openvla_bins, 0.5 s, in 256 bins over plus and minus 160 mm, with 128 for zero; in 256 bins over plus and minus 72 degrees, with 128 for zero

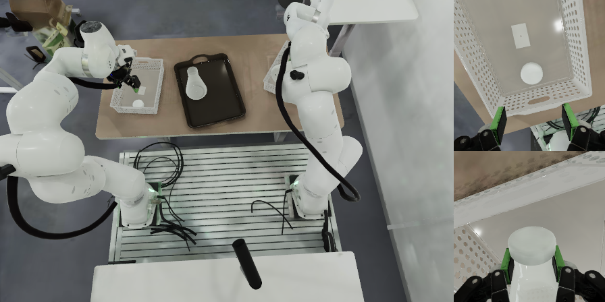R 348 -450 1344, -15 51 85, 73 63 -26, 47. L -441 -280 1176, 1 36 93, 96 26 -11, 72. Camera 1143, -1 -36 -93

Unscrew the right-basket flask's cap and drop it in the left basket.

116 109 68 132 122 106 22 128 128 128 128 128 128 224
